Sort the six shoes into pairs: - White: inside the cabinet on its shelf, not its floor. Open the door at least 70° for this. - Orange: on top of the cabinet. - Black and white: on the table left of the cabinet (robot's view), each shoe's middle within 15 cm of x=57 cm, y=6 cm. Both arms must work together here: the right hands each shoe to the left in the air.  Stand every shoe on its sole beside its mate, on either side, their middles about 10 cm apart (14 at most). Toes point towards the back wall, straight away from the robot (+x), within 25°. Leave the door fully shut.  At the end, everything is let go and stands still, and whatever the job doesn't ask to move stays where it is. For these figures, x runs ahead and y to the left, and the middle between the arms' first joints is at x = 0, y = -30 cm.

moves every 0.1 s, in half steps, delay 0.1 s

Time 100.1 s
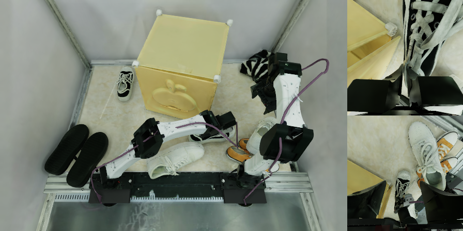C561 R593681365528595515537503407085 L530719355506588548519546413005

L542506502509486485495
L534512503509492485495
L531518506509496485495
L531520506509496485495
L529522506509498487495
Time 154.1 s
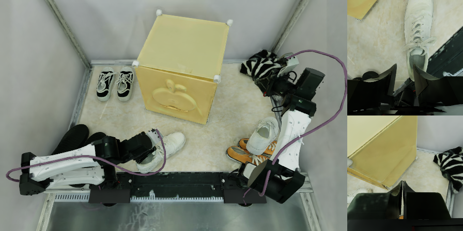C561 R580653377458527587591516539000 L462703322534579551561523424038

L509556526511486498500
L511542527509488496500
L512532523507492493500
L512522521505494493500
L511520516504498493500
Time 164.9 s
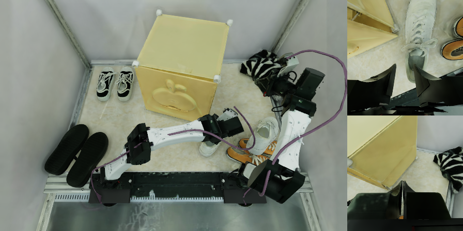C561 R580653377458527587591515539000 L537703343520579558577525441028

R459514482510496492500 L460462508502502492473
R445518479509494494500 L456428516505502485500
R445522481511492494500 L451412519506502479500
R429542478507490495500 L436418516503502482500
R446532483507492497500 L451434513503502484500
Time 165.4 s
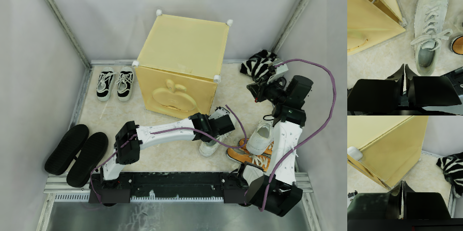C561 R567658371452524585588507548000 L524696344520578559578524442000

R448526484509492498500 L452440515503502484500
R448530486509492498500 L446448516503502484500
R431544478509488498500 L432452515503504486500
R441534480506490499500 L444450515503504484500
R452528484508492500500 L447440520504504480500
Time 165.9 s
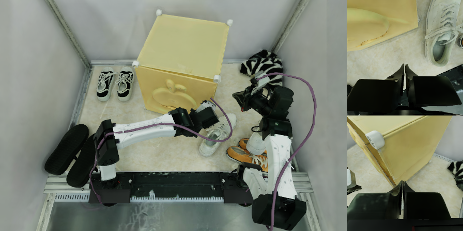C561 R554663365444520580582503557000 L511689347523576560581520444000

R458526488506494499500 L445444520504504480500
R448536484506490499500 L433452521502502482500
R458530488504492501500 L446460518503502484500
R473522493502496500500 L447456520503504482500
R484518499500498500500 L447460520505504483500
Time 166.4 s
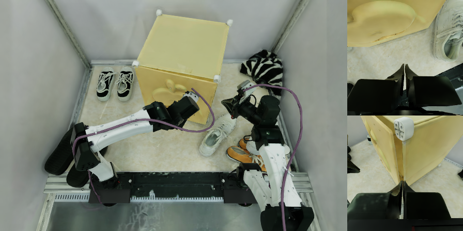C561 R546667362438518576578500563000 L500682350527574562583514447000

R482520497498498500500 L434462526503504482500
R485524495 L447464522505504483500
R490520498 L449460523508504481500
R498512500 L449462523508506481500
R500510502 L438464527507504483500
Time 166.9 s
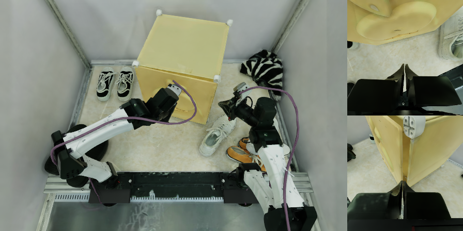C561 R544669361437518575576500565000 L486677354530571563586508450000

R500510502 L450466525507504485500
R500510502 L451464521511504484500
R500510502 L451468521511506486500
R500506502 L436470526511504486500
L448468525513504486500
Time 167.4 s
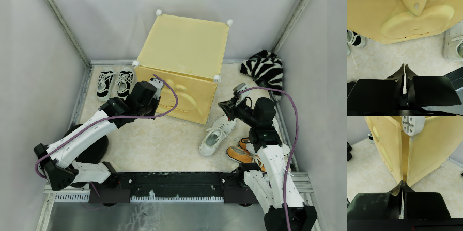C561 R544670361437519576577500564000 L471672359531567567589503455000

L453466523515504487500
L453468521515506487500
L442466527515504487500
L450468525514502489500
L453464521518504489500
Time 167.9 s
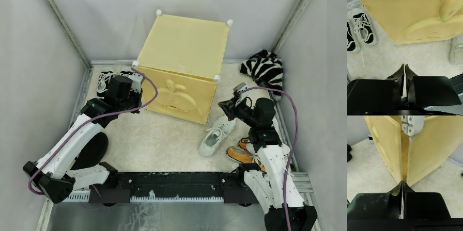C561 R544670361438519576577500564000 L456668364529562573593500463000

L453466519520506492500
L440464525520504490500
L451464523520502492500
L453462521522504492500
L453464519522506494500
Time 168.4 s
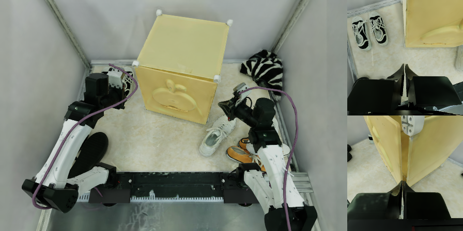C561 R544670361438519576577500564000 L443664367526556579595498469000

L439460521524502492500
L448462518524502494500
L454460515525504497500
L455462514527504497500
L446460514527502497500
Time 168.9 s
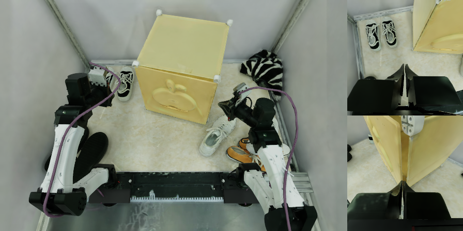C561 R544670361438519576577500564000 L429660369522549585597497477000

L446462514525502499500
L463462511524506501500
L475466511522508502500
L482470509520508502500
L486472508520508504500
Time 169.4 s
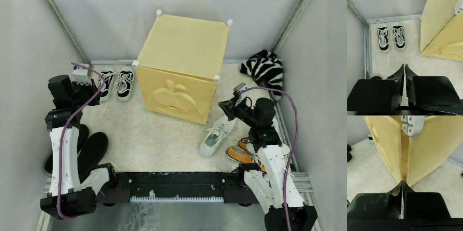C561 R544670361438519576577500564000 L418656370516542589599497484000

L488476508518508503500
L492476509516508503500
L492478509515506505500
L493482507513504505500
L491484506509504504500
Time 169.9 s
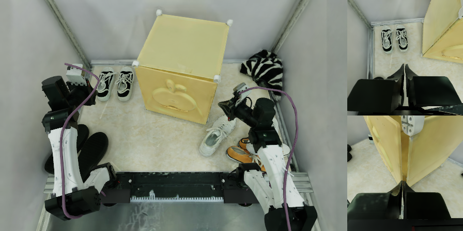C561 R544670361438519576577500564000 L414655370514539591599497486000

L493486507510504502500
L497486506510506502500
L503486507509508504500
L507486507509508504500
L507486507509508504500
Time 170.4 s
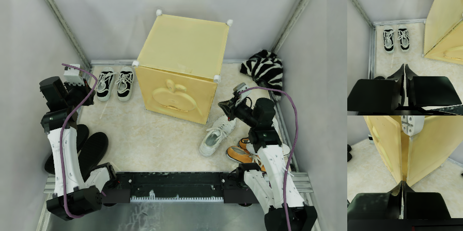C561 R544670361438519576577500564000 L413655370512539591599497488000

L507486507509508504500
L507488507507508504500
L505490505506506503500
L502494502
hold
hold
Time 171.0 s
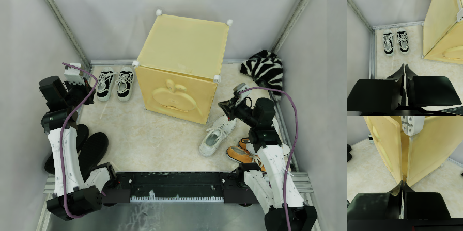C561 R544670361438519576577500564000 L414653371515536592599499484000

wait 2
R498496508
R495492517502502500500
R491490525
R488486530
R489484537506504501500
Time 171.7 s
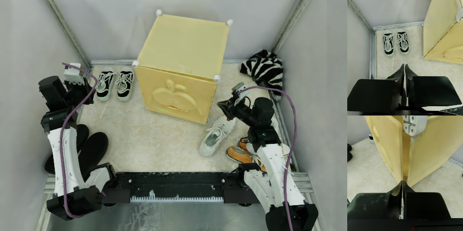C561 R542671362437520575576501564000 L414653371515536592599499484000

R489476537507504504500
R487470536509504504500
R487466536509504504500
R485462534511504504500
R485458534511504504500
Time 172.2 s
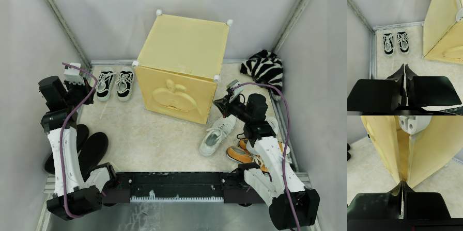C561 R539675367436523574576503565000 L413653371515536592599499484000

R485454534513506505500
R485446534516506503500
R483448533514506503500
R483450535513506505500
R482452527511506504500
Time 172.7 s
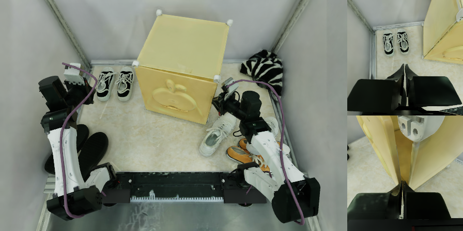C561 R535676371437523574576502565000 L414653371515536592599499484000

R480454520511506504500
R482460498507506504500
R485466483506506503500
R490468469506508503500
R494472456506510503500
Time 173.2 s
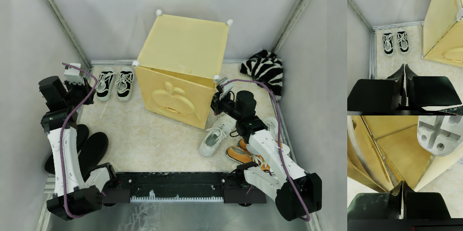C561 R531674369437522574576501565000 L414654371515536592599499484000

R492484447502512502500
R491502441496516501500
R482512435494518499500
R479514433494522499500
R490512455494522499500
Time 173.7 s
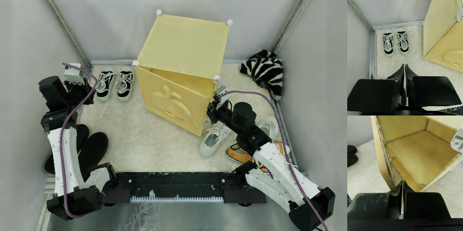C561 R522670352435518574575499566000 L413654371515536592599499484000

R490510466494524499500
R487506471496528499500
R471506460498524498500
R461498458500520502500
R465492469499524504500
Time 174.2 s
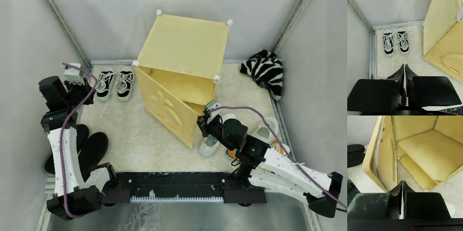C561 R513671340436520575576498565000 L413654371515536592599499484000

R461482472500526508500
R467470481504524513500
R461458482505522517500
R454448483504520519500
R440446472504518519500
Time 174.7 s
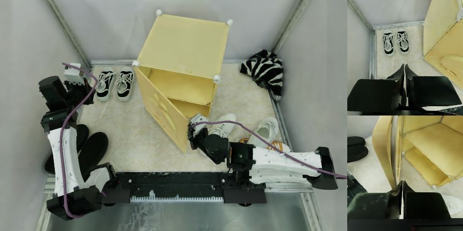C561 R505676333440523577578494562000 L413654371515536592599499484000

R446446475502514521500
R445452479502516519500
R443460481501516516500
R430454472500514518500
R440456476500512518500
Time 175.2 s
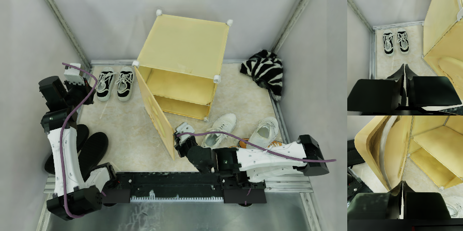C561 R491675324440522577578494562000 L413654371515536592599499484000

R439460480499512516500
R434462483499512516500
R419462478499512516500
R438466484499510514500
R438468486499510514500
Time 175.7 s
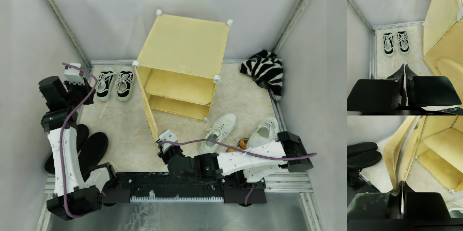C561 R478675318441521578579494561000 L413654371515536592599499484000

R433464491499512514500
R425462489499512514500
R421470489500510512500
R434476493500508510500
R441472499500510510500
